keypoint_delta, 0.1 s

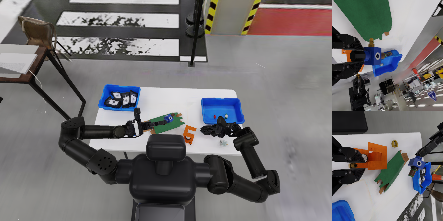R 245 1156 511, -74 61 28, 34 -1 94, 12. L -26 1119 553, 82 42 39, 54 -80 -27, 25. Camera 1323, -1 86 50, 100 1 0

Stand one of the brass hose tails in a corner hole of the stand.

R495537502503499512495500489 L500500500487520507513480493
